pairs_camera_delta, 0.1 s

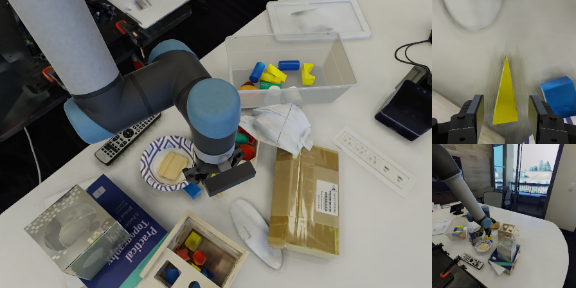R -5 73 645, -1 45 89, -90 38 -20, 36. Camera 670, 1 -45 -89

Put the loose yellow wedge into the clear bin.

position x=+0 y=+9 z=+19 grip=-3
